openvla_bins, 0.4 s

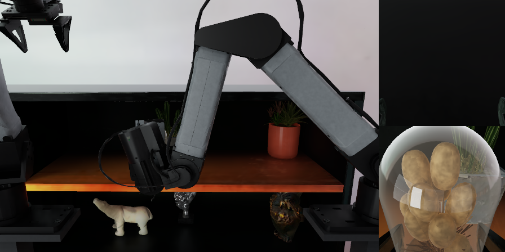R -87 75 688, -8 -13 99, 99 -8 7, 65. L -351 -194 660, 1 76 65, 100 0 -1, 98. Camera 494, 0 -98 -22

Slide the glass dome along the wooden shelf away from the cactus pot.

160 128 129 128 132 129 65 128 128 128 128 128 128 255
